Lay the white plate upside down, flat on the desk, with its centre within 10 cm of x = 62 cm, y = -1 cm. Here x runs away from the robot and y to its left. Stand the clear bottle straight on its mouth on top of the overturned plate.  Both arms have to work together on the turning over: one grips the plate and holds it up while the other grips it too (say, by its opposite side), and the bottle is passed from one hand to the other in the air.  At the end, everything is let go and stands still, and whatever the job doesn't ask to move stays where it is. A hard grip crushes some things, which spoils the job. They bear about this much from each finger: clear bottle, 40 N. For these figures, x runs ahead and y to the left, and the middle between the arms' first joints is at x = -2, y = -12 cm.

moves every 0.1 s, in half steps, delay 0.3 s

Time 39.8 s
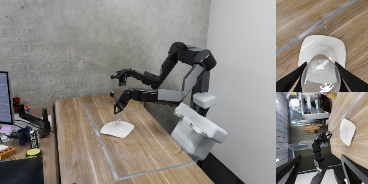C520 R463651726480511403510599509084e542670795 L463680640450585514526500596057e565645621

L508530506
L509530504
L510530502
L510534502
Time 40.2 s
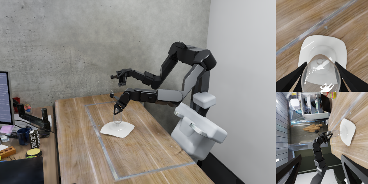C520 R463651726480511403510599509084e542670795 L463682640449585514526500597057e564645621

L500500500500500500500
L500500500
hold
L502504501
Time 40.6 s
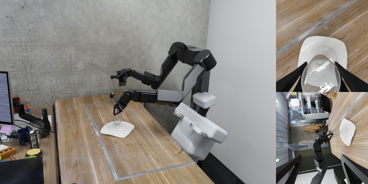C520 R463651726480511403510599509084e542670795 L462682641448584514527500596057e564645621

L502504501500500500534
L502504501500500500534
L502504501500500500523
L502504501502500501505
